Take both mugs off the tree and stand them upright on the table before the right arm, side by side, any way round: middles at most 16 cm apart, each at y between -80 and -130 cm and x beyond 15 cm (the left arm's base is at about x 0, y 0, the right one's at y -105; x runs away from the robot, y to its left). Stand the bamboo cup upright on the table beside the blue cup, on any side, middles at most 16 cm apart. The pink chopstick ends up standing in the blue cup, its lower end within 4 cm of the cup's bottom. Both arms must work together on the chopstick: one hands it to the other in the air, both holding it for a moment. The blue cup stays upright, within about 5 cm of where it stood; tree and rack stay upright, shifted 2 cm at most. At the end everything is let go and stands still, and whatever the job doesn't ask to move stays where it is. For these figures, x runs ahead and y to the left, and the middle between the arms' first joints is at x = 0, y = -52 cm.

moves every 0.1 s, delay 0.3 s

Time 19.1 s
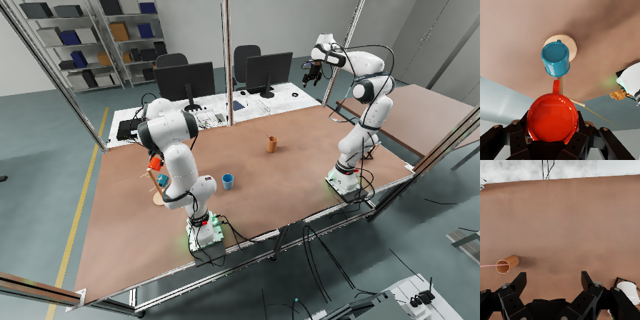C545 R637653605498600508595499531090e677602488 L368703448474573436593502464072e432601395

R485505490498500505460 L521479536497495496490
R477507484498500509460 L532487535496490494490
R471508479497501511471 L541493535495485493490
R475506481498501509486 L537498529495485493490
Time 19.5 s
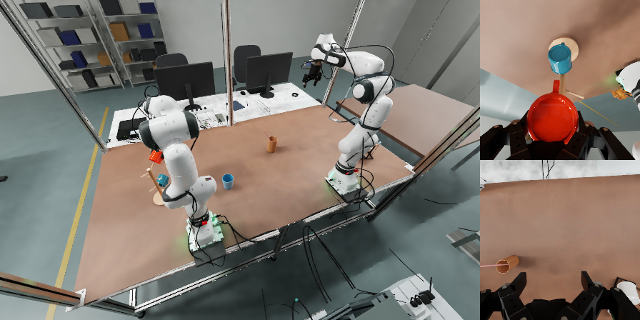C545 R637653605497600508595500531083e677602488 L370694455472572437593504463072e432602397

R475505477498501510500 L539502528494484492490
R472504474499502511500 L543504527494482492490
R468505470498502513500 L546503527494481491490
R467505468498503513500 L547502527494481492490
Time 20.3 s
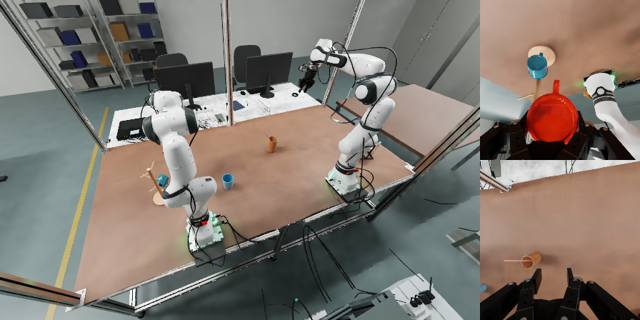C545 R620659595477597501593521530046e678601484 L391692467495569427599497490072e427607413

R468507469497503514500 L546500527494483491490
R468506468498502513500 L546499526494483491490
R468506468498502513500 L546499526494483491490
R468505468498502513500 L546499526494483492490
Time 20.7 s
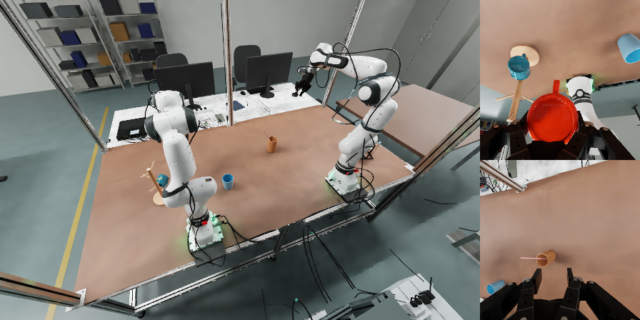C545 R610662588465594497590534528046e680601479 L402693472510566426600493507072e425611420

R469505469498502514500 L546498526494483492490
R470505469498501514500 L546498526493483492490
R470505469498501514500 L545497526493483492490
R470505470498501513500 L544497526494484491490
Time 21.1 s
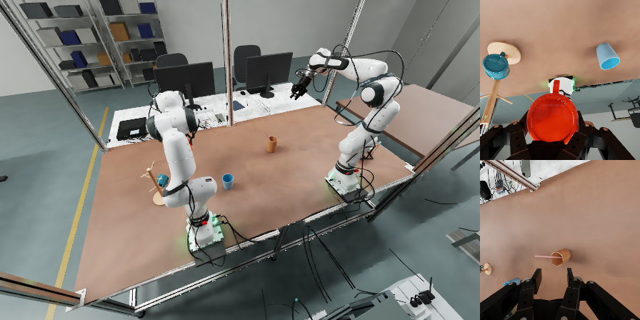C545 R600665581455589495586545525046e681600476 L414694478525563426597490523072e424615425

R470505470498501513500 L544497526494484491490
R470505470499501514500 L544496525494484491490
R470505470499501514500 L544496525494484492490
R471505470499501514500 L543496525494484492490
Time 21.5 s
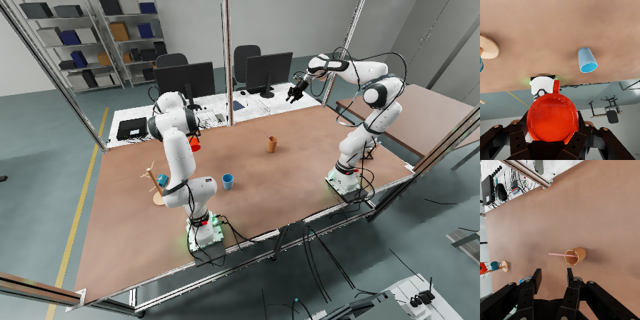C545 R591668574444582492580556522046e682600473 L426695483539558429591487539072e423617428

R472504470498501513500 L543497527495484492490
R472504471498502513500 L543499527495483492490
R471503471498502513500 L543500527495483492490
R471503472499502513500 L544500525495483492490
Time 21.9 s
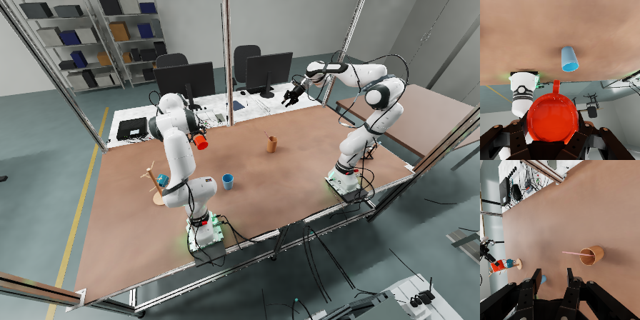C545 R581672567434574489572567520046e682600471 L437694488552553433583486554072e422619430

R471503471499502513500 L544500524495483492490
R472503472499502513500 L544499523495483493490
R473503472498502513500 L544498523496483493490
R473504473498502513500 L544497522496483492490
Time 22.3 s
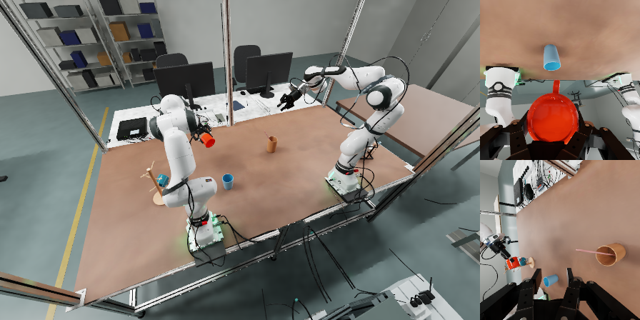C545 R571674560425565487563576516046e682600470 L448695494564548440573485567072e423620431

R473504474498502513500 L545496522496483492490
R472505475498502513500 L544494521496482493490
R471506475498501512500 L544493520496482493490
R469507477498501512500 L544491519496482493490
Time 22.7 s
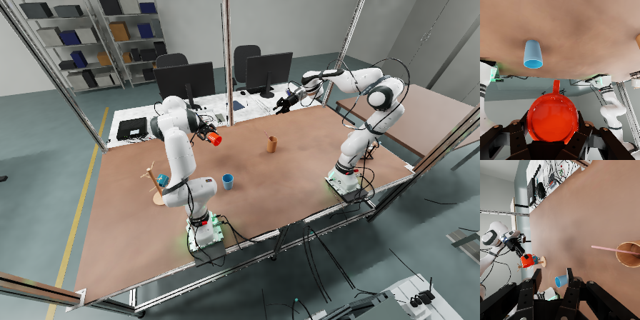C545 R562677553417554486553584513046e682600470 L460697500574543449562486577072e424619431

R468509479498502512500 L544490519496482493490
R467510480498502512500 L544490519496482493490
R467511480498502511500 L544490520496482493490
R467511480498502511500 L544490520496482493490
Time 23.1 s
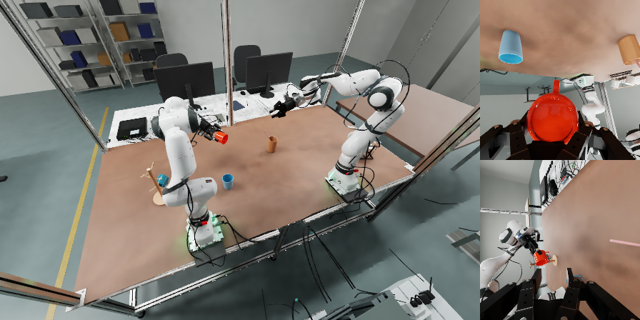C545 R554678545411542485541591510046e680600471 L471698506583539460548487587072e426618430

R467511480498502511500 L543490520496482493490
R467511480497502511500 L542490520496481493490
R467510480497501512500 L541490521496481493490
R467509479497501512500 L541490521496481493490
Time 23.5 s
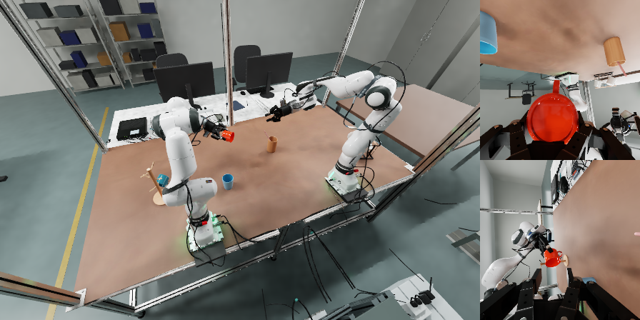C545 R544681538406531485530595507046e676601474 L483698511590534472534489594072e428616428

R470507482497501511500 L540490521496482493490
R474505485498501510500 L540490521496482493490
R481501491499500507500 L540489522496482493490
R487497497500500505500 L537489521496482493490
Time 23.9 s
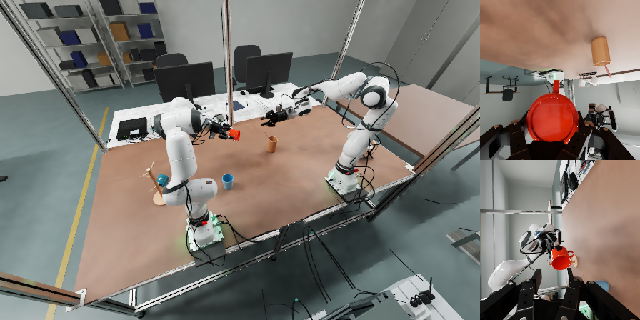C545 R535685532403520485520598503046e672601477 L494699516594530485518492598072e431614426

R491494501500501503500 L527489517497486494490
R493493502500501503500 L523488515497488495490
R494493502 L519487516497488495490
R494494501 L518487516498488494490
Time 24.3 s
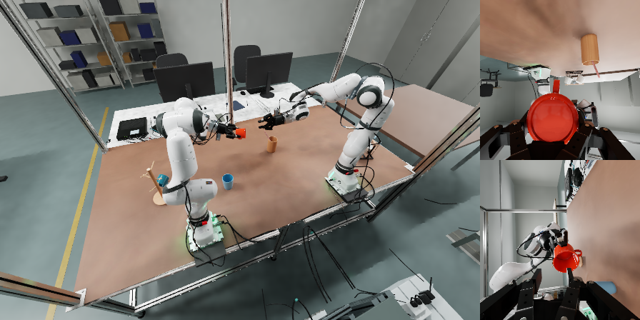C545 R532687529403517484516599502046e669602480 L505700521596527498503495600072e434613425

R495496501 L518487515498490495490
R496498500 L514488512498492495490
R497500499 L512487512499492495490
R498501500 L511487512499492495490
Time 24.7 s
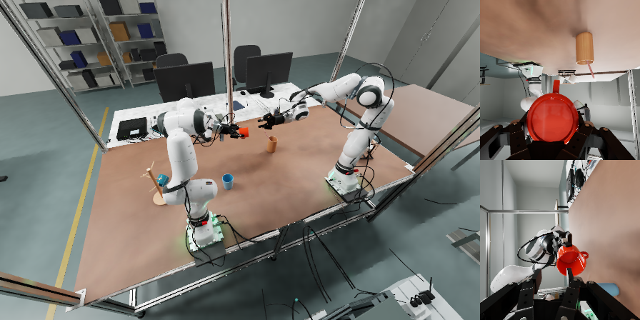C545 R532685530402515485515599502046e669602480 L510700523597525505495498600072e436612424

L511487512499492495490
L512487512499492495490
L511487512499493495490
L509487510500494496490
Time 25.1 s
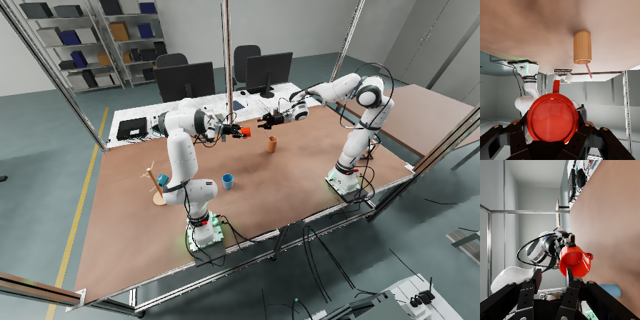C545 R531685530402514485514599502046e668602480 L513700524597525509491499600072e437612423

L506487509500495496490
L504487509500495496490
L503487508500496496490
L503487508500496496490
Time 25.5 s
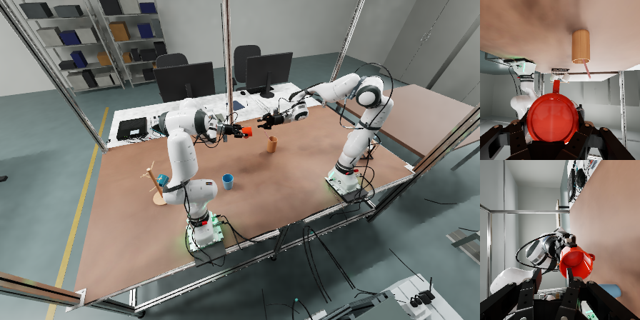C545 R531685530402514485514599502046e668602480 L515700525596524511489500599072e438612423

L503486508500496496490
L503488507500497497490
L502492504500498498490
L501496502
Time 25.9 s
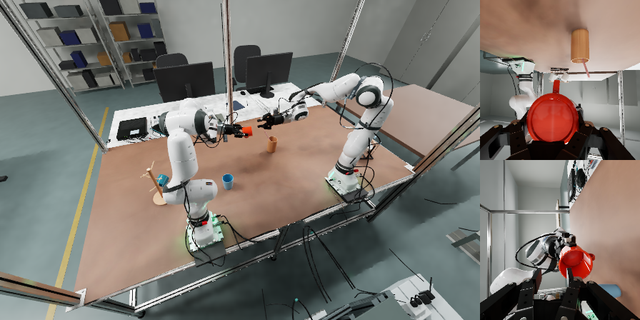C545 R531685530402514485514599502046e668602480 L515699526597523513487500599072e438612423

hold
L498501501
L498502501
hold
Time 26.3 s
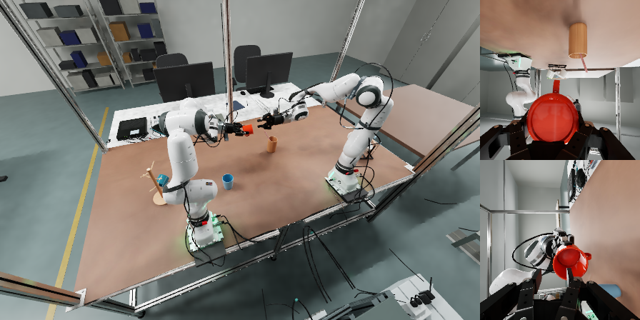C545 R531685530402514485514599502046e668602480 L516696527597521514485500599072e438611422

hold
hold
hold
hold
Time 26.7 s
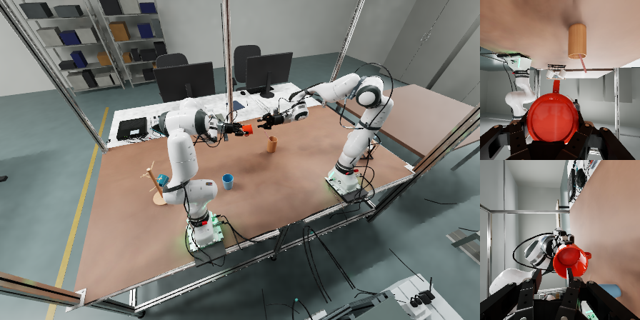C545 R531685530402514485514599502046e668603480 L516697527597521515485500599072e438611422

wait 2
R492501498
R483502497
R472504495500500499500
R463507494
R457512494
R454514495
R459514497
R464513499
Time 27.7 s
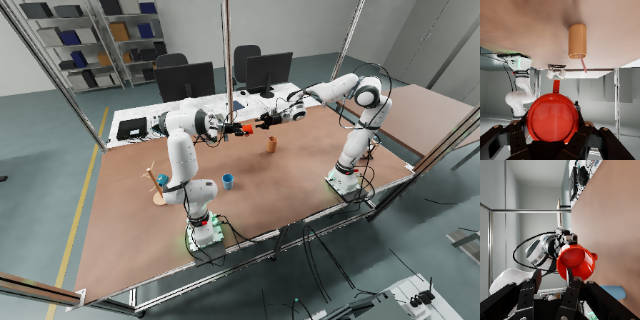C545 R524684527402513484513599502046e665604482 L516697527597521515485500599072e438611422

R475510502
R485508503
R491506503
R495505502
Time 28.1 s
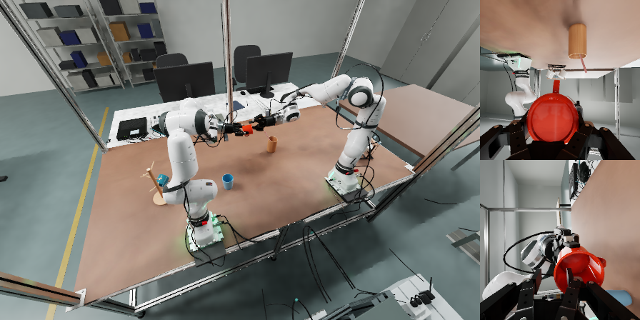C545 R515686526402514484513599502046e659606485 L516697527597521515485500599072e438611422

R495504501501501498460
R495505501501501498460
R495504500501501498460
R496504500500500499470
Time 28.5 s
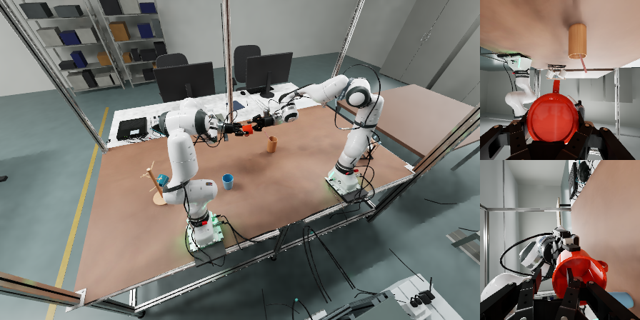C545 R513687526402514484514599502046e657607487 L516697527597521515485500599072e438611422

R498503500500500499485
R498500500500500500492
R499499499500500500493 L502499499
R499499499500500500493 L502499499
